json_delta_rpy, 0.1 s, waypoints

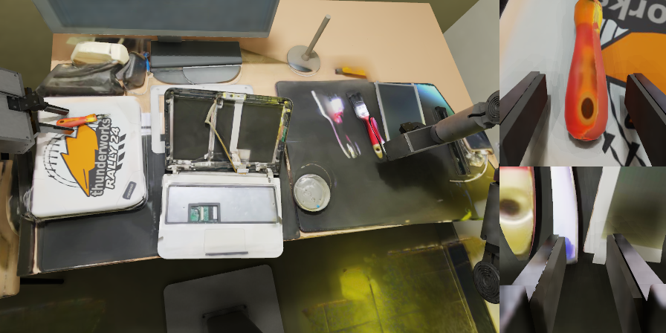R 487 -451 29, 12 -10 -99, 12 -99 12, 20. L 635 324 60, 12 -64 -76, -98 -19 1, 39. Camera 305 91 652, 29 -22 -93, -18 -97 17

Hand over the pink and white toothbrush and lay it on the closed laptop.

{"right": {"position": {"x": 0.0, "y": 3.6, "z": -0.7}, "rotation": {"roll": 0.0, "pitch": 2.2, "yaw": 0.0}}, "left": {"position": {"x": 0.2, "y": -0.7, "z": 0.7}, "rotation": {"roll": 0.1, "pitch": -0.2, "yaw": -0.6}}}
